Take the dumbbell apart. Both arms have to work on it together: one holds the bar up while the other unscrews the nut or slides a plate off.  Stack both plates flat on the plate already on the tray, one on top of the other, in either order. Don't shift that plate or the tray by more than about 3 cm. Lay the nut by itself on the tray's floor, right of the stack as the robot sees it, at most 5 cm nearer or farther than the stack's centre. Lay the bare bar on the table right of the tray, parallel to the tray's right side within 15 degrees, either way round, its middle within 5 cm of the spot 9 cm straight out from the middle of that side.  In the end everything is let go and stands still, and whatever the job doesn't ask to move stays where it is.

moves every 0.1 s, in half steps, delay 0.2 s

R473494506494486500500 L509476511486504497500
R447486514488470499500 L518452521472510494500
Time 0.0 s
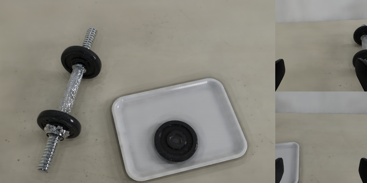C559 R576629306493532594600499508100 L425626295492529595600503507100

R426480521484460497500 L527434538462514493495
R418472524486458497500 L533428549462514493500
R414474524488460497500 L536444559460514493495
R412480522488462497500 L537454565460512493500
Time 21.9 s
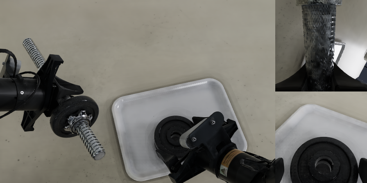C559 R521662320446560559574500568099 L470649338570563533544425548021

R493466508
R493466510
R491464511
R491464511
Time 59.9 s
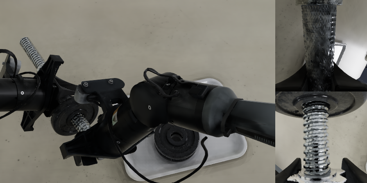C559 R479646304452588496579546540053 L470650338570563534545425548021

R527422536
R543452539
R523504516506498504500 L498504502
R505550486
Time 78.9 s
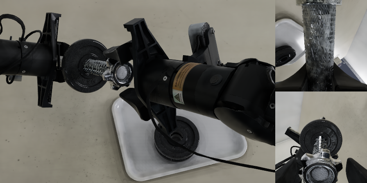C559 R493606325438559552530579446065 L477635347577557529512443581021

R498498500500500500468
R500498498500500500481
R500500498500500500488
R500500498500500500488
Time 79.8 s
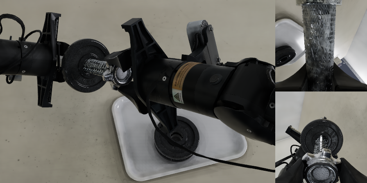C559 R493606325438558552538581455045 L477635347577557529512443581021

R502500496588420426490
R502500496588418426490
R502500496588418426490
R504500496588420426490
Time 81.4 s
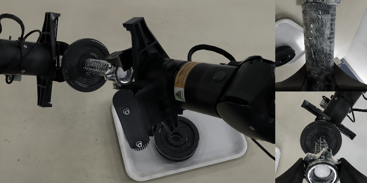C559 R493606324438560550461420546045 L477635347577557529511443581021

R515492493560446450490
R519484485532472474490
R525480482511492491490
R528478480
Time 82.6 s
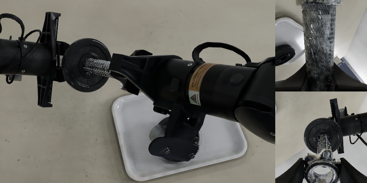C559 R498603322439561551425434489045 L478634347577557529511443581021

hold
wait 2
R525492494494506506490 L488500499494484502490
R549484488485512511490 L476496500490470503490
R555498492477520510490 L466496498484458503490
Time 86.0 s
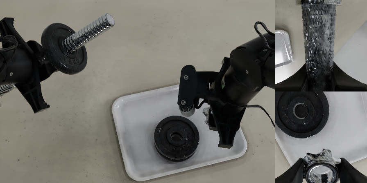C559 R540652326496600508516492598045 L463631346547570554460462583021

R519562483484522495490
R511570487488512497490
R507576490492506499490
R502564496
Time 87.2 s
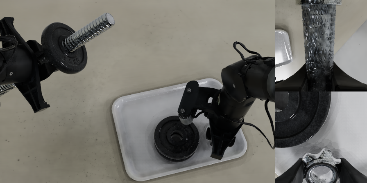C559 R544670324500600499532501595045 L463631346547570554460462583021

R505512492496502500515
R505512490496502500511
R505510492
R503508492
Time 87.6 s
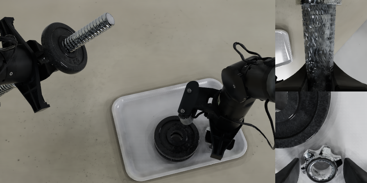C559 R544670324500600499532501595058 L463631346547570554460462583021

R500504496
hold
R500478500
R500454500
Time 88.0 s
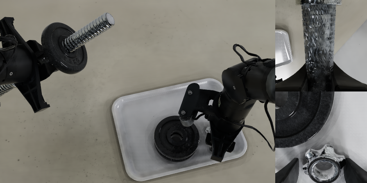C559 R545671323500600498533502594059 L463631346547570554460462583021

R500438502
R500434502
R500442502
R500460502
R502464502
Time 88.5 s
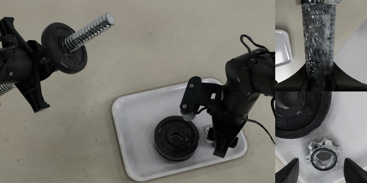C559 R544664323500600497533502594059 L463631346547570554460462583021

R502466502
R502466502
R502466502
R502468504
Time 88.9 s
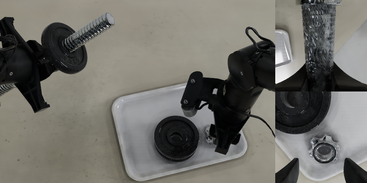C559 R544660323500600497533503594059 L463631346547570554460462583021

R502468504
R502468504
R502474502
R502480502
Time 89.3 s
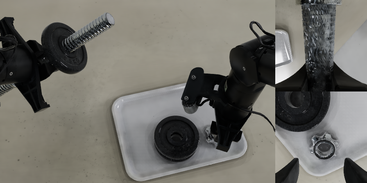C559 R544657323500600497533503594059 L463631346547570554460462583021

R502484502
R502486504
R502486504
R502486504
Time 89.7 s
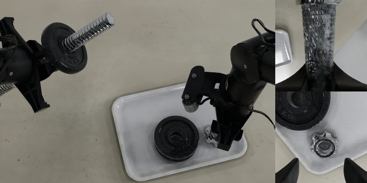C559 R544656323500600497533503594059 L463631346547570554460462583021

R502488502
R502494502
hold
hold
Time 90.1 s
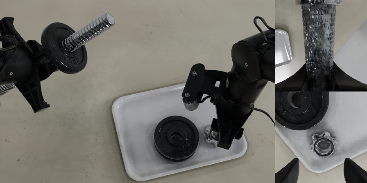C559 R544654323500600497533503594059 L463631346547570554460462583021

hold
hold
R471502508507508509500
R443502514515514519500
R418502520522522528506
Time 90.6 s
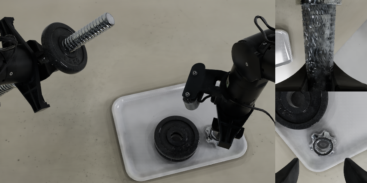C559 R544654324500600498533502594059 L463631346547570554460462583021

R406502521524524534506
R404498517521528536506
R405494515521528538500
R407488515519530540505
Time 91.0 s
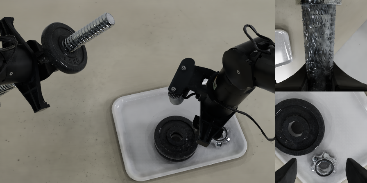C559 R533654326488599509543497590065 L463631346547570554460462583021

R409484515519530540500
R413480514517530541500
R415476510515530541500
R419472508513530543506
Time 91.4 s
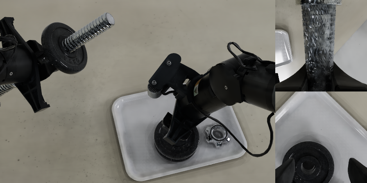C559 R519653329472593522556498583070 L463631346547570554460462583021

R423468508511532543506
R429466507511532543506
R433462507509532543500
R439460506509530545500
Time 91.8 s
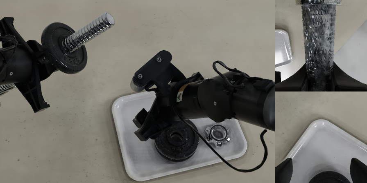C559 R506649330457584533568506573077 L463631346547570554460462583021

R444458504507530545500
R450456502507530545506
R456454503507528547506
R460452501506526549506
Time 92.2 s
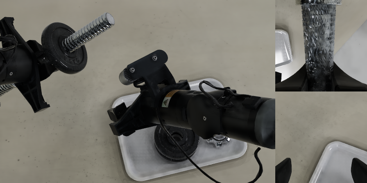C559 R495643330446572544577520561080 L463631346547570554460462583021

R460450497507524547500
R464446497505524546505
R470444496505524546500
R478444496502526548500 L514500495
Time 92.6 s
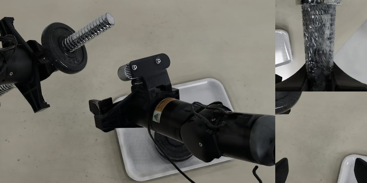C559 R488636330438557554578537550088 L463631346547570554460462583021

R482444497503526546500 L527500488
R492460499502518532500 L525502490
R496464500502516530506 L527504486
R498466496502514528506 L523508486
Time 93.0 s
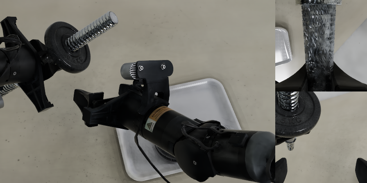C559 R483628328433542562573555541090 L465630345547569555460461583021

R500466496504516528500 L519510487
R502474498503512520500 L511510489
R504476500503510518500 L507508490
R504480498503510518500 L507508492
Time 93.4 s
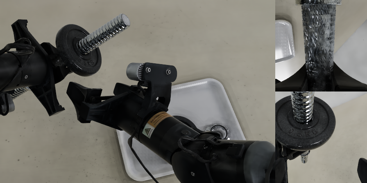C559 R482623328433532566567565536096 L470630343548569554460462583021

R506478496503510518500 L506506494502500506490
R506476496503510518500 L508506495
R506478496503510518500 L509508493
R506480498503510516500 L506508494
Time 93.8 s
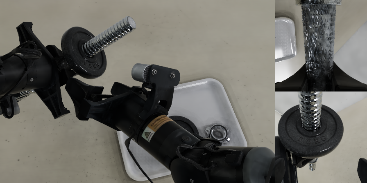C559 R482621327433526569562571533096 L472630342548569554460463584021

R506486500503508510500 L500506498
R508492503504504506500 L494506500502498506490
R508496503 L492506501504498506490
R506498500 L492506503504498506490
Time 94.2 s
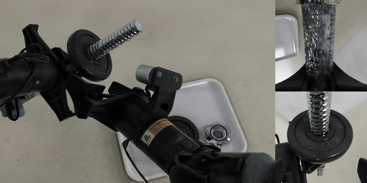C559 R482618327433522571558575531096 L474630341548569553460463584021

R504496500 L492506503504500506490
R504496500 L494504502
R502496500 L496504502
L496504500
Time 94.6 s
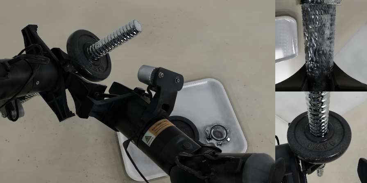C559 R482618327434521572557576530096 L474631341547569554460462583021

hold
hold
hold
hold
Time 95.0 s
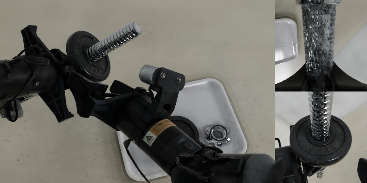C559 R483617327434520572557576531096 L473631341546570554460461583021

hold
R493498518
R487494535500498504500
R483492547
R482494551
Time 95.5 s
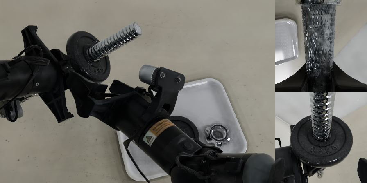C559 R482617328434519572557576532096 L473631341546570554461461583021

R482498549
R482498549
R486498533
R491500517
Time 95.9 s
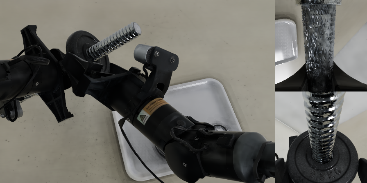C559 R480615336433518572555576533096 L473631341546570555461461583021

R496504506
R496504504
R496504504
R496504504
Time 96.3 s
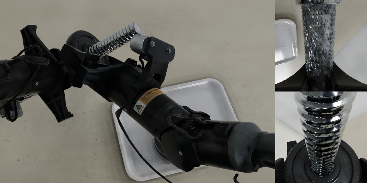C559 R479615338433518572555576533096 L473631341546570555461461583021

R498502504496502500483
R498502502498502500483
R498500502500500500487
R500500500500500500487
R500500500500500500487
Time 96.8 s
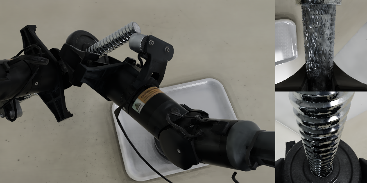C559 R478615339433519572556577532094 L473631342546570555460461583021

R520486503
R540470505
R556458506
R569446511
R577436518504506506490 L492502505
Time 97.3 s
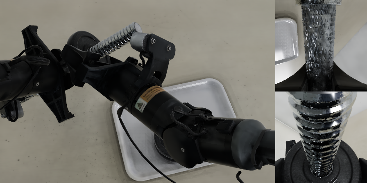C559 R480615338432521570556576532094 L474631341547570554461461584021

R583430522504508506490 L485504507
R583430522506508506490 L485506507
R583430520506506506490 L488506505
R579432516506506506490 L492506503
